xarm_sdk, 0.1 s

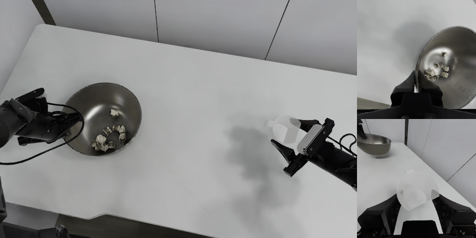R 342 -187 135, 59 67 -45, 80 -57 20, 67. L 278 371 97, 28 -10 -95, 44 -87 23, 5. Camera 4 31 853, 42 6 -90, 15 -99 0
right.set_servo_cartesian([341.9, -186.7, 135.1, 156.3, -60.5, 75.4])
right.set_gripper_position(565)
left.set_servo_cartesian([278.4, 371.4, 96.8, 166.6, -11.6, 29.8])
left.set_gripper_position(46)

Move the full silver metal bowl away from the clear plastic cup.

right.set_servo_cartesian([323.8, -209.6, 116.1, 162.3, -59.4, 66.7])
right.set_gripper_position(225)
left.set_servo_cartesian([279.7, 401.7, 100.7, 165.4, -12.5, 30.5])
left.set_gripper_position(0)
